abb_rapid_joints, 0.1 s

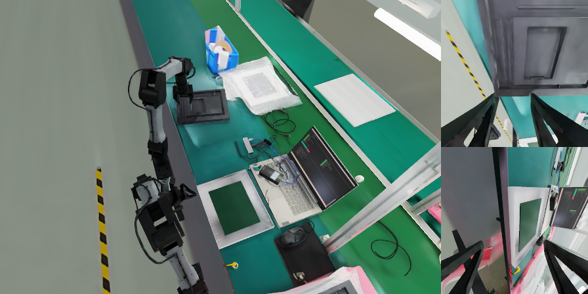R joints 100 115 77 -64 46 14, 62 32 77, 74 0 -68, 68 1 74, 97. L joints 52 105 86 -72 0 -25, 207 574 116, -1 0 -100, 97 -24 0, 57. Camera 48 -444 1075, 20 56 -81, 94 -34 -1
T_ROB_R: MoveAbsJ [100.0,115.0,77.3,-63.6,46.4,14.4], vmax, fine, tool0;
T_ROB_R: g_MoveTo 97.5;
T_ROB_L: MoveAbsJ [51.8,104.5,85.7,-71.5,-0.1,-24.5], vmax, fine, tool0;
T_ROB_L: g_MoveTo 57.4;

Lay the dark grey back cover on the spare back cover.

Stop;
